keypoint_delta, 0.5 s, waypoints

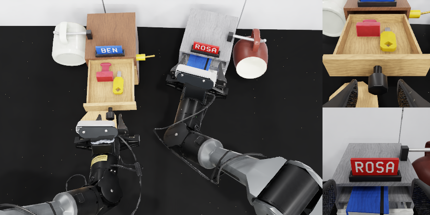R 100 716 428, 25 15 96, 97 0 -25, 80. L -124 765 301, -4 41 91, 100 0 4, 43. Camera 884, 0 92 40, 100 0 0

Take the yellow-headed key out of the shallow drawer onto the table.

R500500500505500499496500501 L476464456549472494543498512
